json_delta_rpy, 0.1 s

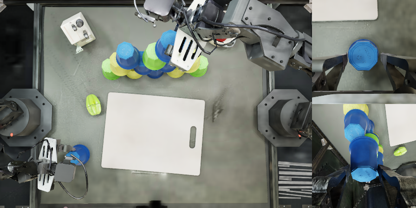R 179 -43 312, 15 37 -92, -92 39 0, 50. L -138 277 73, -5 -40 -91, -99 11 1, 54. Camera 2 1 850, 5 -1 -100, 0 -100 1

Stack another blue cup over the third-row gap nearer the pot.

{"right": {"position": {"x": -0.5, "y": 0.1, "z": -1.9}, "grip": 0.66}, "left": {"position": {"x": -0.2, "y": 0.1, "z": -2.0}, "grip": 1.00}}
